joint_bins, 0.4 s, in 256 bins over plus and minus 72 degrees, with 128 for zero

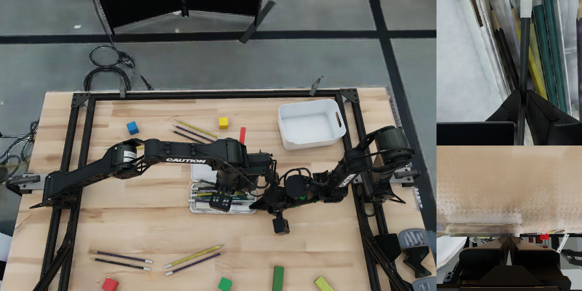R joints 5 106 14 63 1 0, -35 -108 21, -8 87 -49, -100 -9 0, 0. L joints 4 146 130 -74 -1 21, 29 -27 27, 0 2 -100, -96 29 0, 5. Camera -302 -3 1035, 42 0 -91, -2 -100 -1

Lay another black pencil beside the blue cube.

128 128 128 128 128 128 0 128 127 129 127 128 128 0
